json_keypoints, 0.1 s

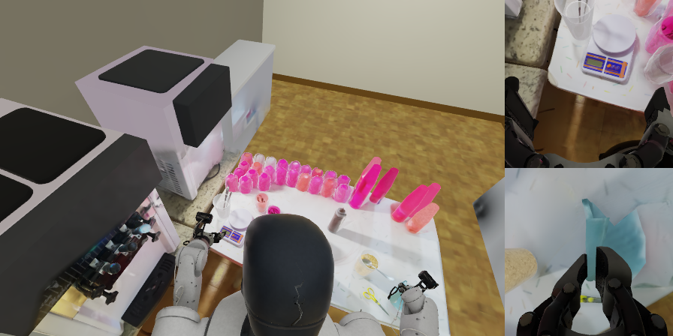R 263 -663 99, 45 -36 -82, -82 -54 -21, 8. L 455 247 271, 80 -12 -59, -16 -99 -1, 121. Camera -77 49 1285, 68 1 -73, 3 -100 1
{"right": {"points": [209.1, -619.4, 197.5, 274.3, -655.1, 102.1, 251.0, -670.4, 96.2]}, "left": {"points": [359.1, 261.0, 341.4, 444.2, 177.2, 270.2, 466.0, 316.1, 271.5]}}

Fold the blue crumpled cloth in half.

{"right": {"points": [209.0, -619.7, 193.3, 270.5, -657.5, 97.0, 254.2, -668.2, 92.8]}}
